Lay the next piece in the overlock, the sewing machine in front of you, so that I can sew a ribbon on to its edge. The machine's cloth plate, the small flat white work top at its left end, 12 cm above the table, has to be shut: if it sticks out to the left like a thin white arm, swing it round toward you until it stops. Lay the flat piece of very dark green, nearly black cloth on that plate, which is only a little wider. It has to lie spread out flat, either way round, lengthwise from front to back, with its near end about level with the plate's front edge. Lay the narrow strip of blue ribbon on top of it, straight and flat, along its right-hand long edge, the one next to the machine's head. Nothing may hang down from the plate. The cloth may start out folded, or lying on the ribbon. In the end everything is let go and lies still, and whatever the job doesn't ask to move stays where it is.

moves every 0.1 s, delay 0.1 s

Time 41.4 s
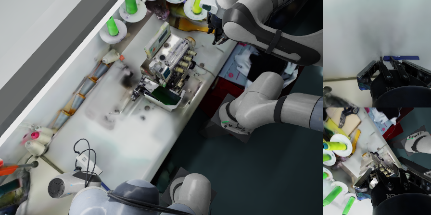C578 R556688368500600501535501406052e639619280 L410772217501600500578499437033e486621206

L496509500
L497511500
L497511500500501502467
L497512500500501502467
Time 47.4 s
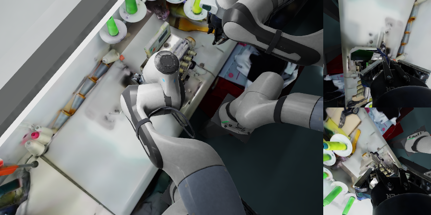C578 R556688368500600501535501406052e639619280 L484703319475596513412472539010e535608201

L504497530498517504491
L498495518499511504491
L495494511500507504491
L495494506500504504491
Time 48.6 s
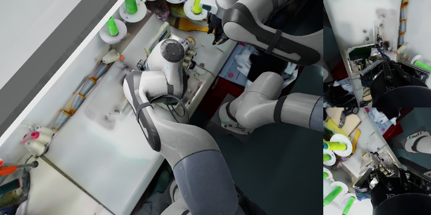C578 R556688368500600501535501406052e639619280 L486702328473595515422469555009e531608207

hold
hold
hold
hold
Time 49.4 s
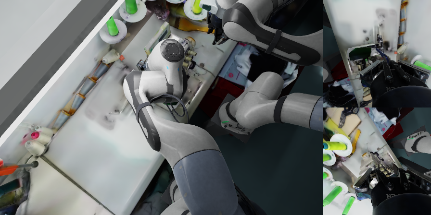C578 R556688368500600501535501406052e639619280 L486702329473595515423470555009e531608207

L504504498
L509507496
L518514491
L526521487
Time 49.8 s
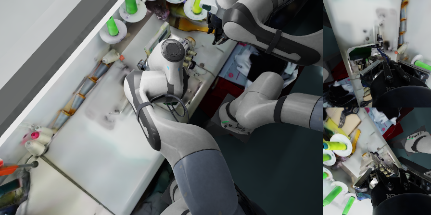C578 R556688368500600501535501406052e639619280 L487703329474595515423470556009e531608207

L532527482501497500491
L534529477501496500491
L533530473501495500491
L531530469501494500491
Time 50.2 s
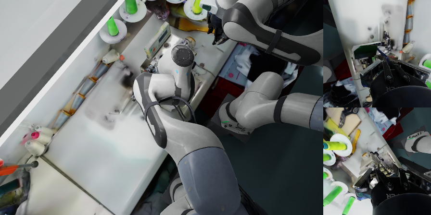C578 R556688368500600501535501406052e639619280 L496711327475596513422472556009e532608208

L521521472501495500491
L522520472502495500491
L524520472502494500491
L520514476502494501491
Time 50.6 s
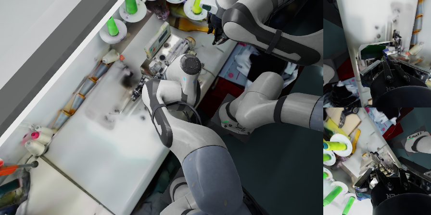C578 R556688368500600501535501406052e639619280 L504720322476597511419474553009e533608207

L524517478501495498491
L526518480500496496491
L529522483498496493491
L531524486498496491491
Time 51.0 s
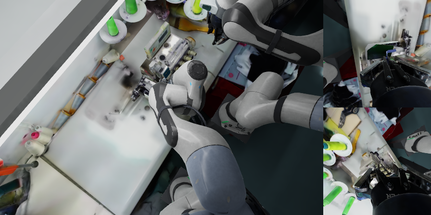C578 R556688368500600501535501406052e639619280 L511726318478597509418477552009e534608208

L526521490498496492491
L522521492498496491491
L519520494498497491491
L517518495498497491491
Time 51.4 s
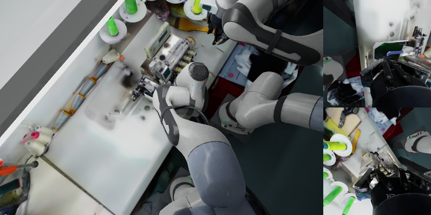C578 R556688368500600501535501406052e639619280 L518731316485599506415484550009e533608209

L514514496498498492491
L512512496498499493491
L510510497499499493491
L509509498499499492491
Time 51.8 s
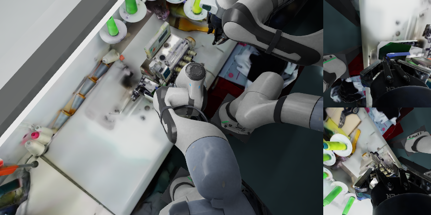C578 R556688368500600501535501406052e639619280 L521735315490599503414490549009e532609212

L509509499499499492491
L506507499499499493491
L505507499499499494491
L504508499499499494491
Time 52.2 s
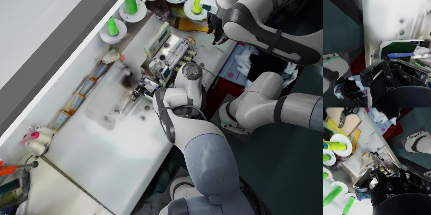C578 R556688368500600501535501406052e639619280 L523737314495600501413495549009e531609214

L504506499499500495491
L503504499499500495491
L502502499500499496491
L501501499500499497491
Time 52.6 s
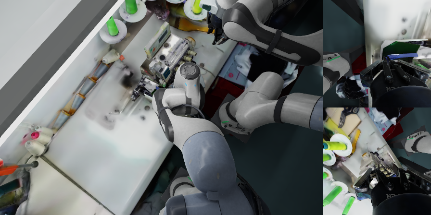C578 R556688368500600501535501406052e639619280 L524739314498600500413498550009e531610215

hold
hold
hold
hold
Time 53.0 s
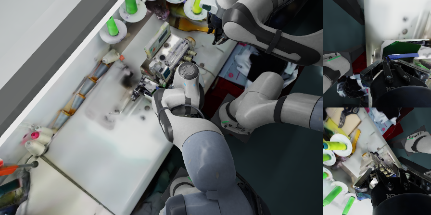C578 R556688368500600501535501406052e639619280 L524739314499600500413499549009e530610215

hold
hold
hold
hold
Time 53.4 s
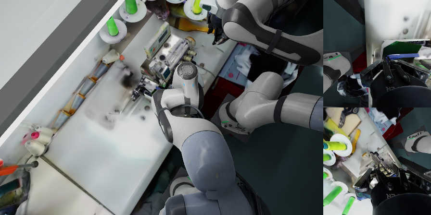C578 R556688368500600501535501406052e639619280 L524739314500600500413500549009e530610215

hold
L501500498500502500491
L501500498500504500491
L501500498500506500491
L502500497500507500491
L502500497500506500491
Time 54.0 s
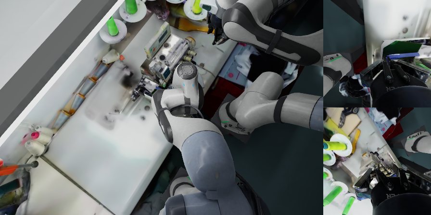C578 R556688368500600501535501406052e639619280 L524739314501600500415500553009e530610215

L502500497500505500491
L502500497500503500491
L502500497
L502500497
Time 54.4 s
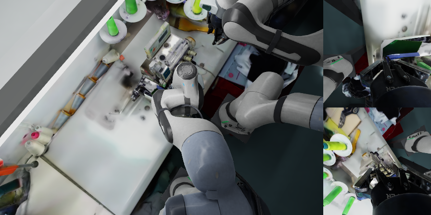C578 R556688368500600501535501406052e639619280 L524739315501600500417501557009e530610215

L501500497
L501500497
L501499498
L501499498
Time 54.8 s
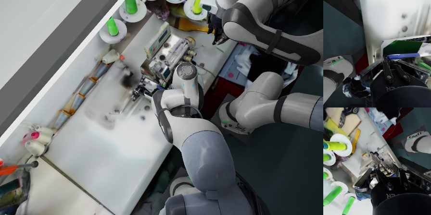C578 R556688368500600501535501406052e639619280 L524739314501600500418501557009e530610215

L501498499
L501498499
L501498499
L500498499
L500498499
L500498499
L500498499
L500498499
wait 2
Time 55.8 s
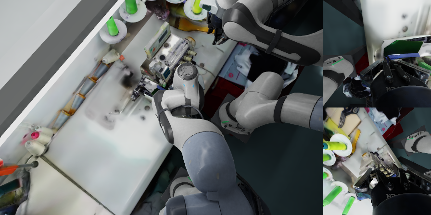C578 R556688368500600501535501406052e639619280 L525739314501600500418501557009e531609215

hold
hold
hold
hold
L500501501500500500514
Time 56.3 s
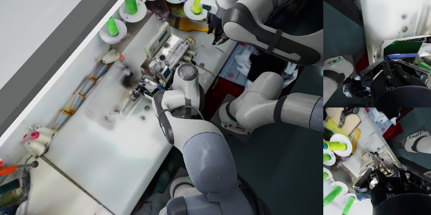C578 R556688368500600501535501406052e639619280 L525739313501600500418501557009e531609214

L500501501500500500514
L500501501500500500514
hold
hold
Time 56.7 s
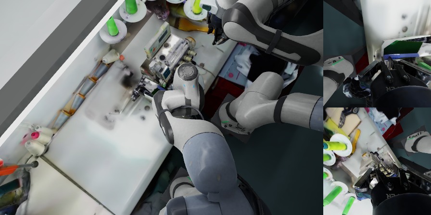C578 R556688368500600501535501406052e639619280 L525739313501600500418501557023e531609214

hold
hold
hold
hold
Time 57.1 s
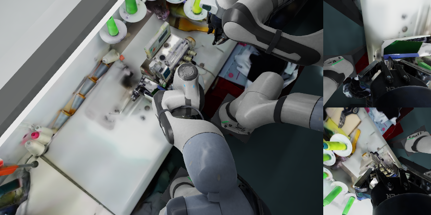C578 R556688368500600501535501406052e639619280 L525739314501600500418500557023e531609214

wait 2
L500493501500500500505
L500485501500500500505
L501468499500500500515
L503452498500500500510
L508436494499500500519
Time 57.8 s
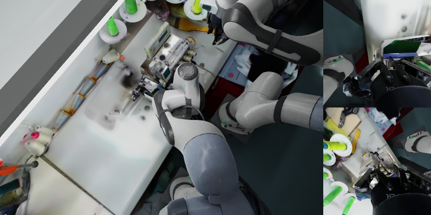C578 R556688368500600501535501406052e639619280 L525736314501600501417500556033e532609212

L512427490499501501510
L512434489499501501514
L511445490500501500505
L507466493500501500505
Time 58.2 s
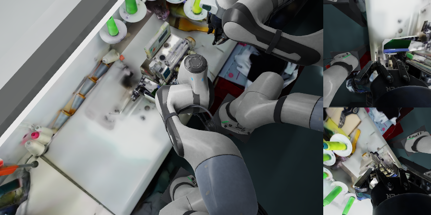C578 R556688368500600501535501406052e639619280 L528718312500600501417500556050e537608202

L503482495
L501492498
L500496498
L500497499
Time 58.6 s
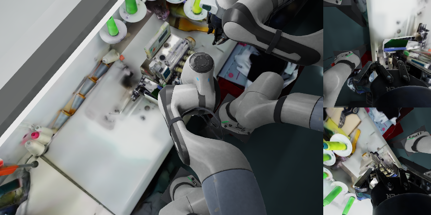C578 R556688368500600501535501406052e639619280 L529712311499600502417498556053e539608197

L500497499
L500496500
L499496501
L499497501
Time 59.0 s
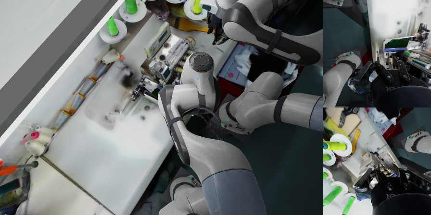C578 R556688368500600501535501406052e639619280 L530712310500600501418499557053e539608197

L498498501
L498500501
hold
hold
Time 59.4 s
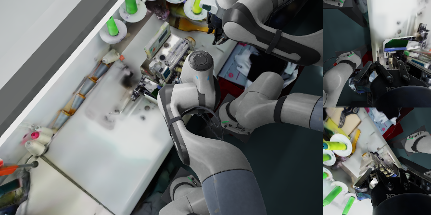C578 R556688368500600501535501406052e639619280 L529711311500600500418500557053e539608197

hold
hold
hold
hold
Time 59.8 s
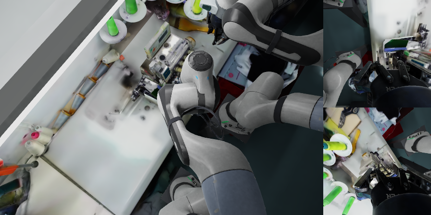C578 R556688368500600501535501406052e639619280 L529711311500600500418500557053e539608197

hold
hold
hold
hold
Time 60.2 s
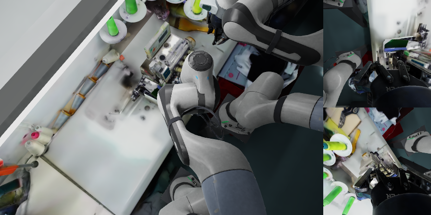C578 R556688368500600501535501406052e639619280 L529711311500600500418500557053e539608197

hold
hold
hold
hold
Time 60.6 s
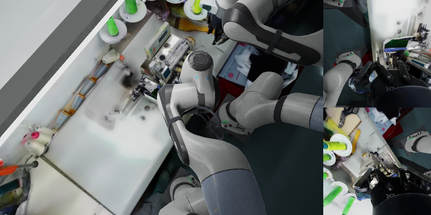C578 R556688368500600501535501406052e639619280 L529711311500600500418500557053e539608197

done
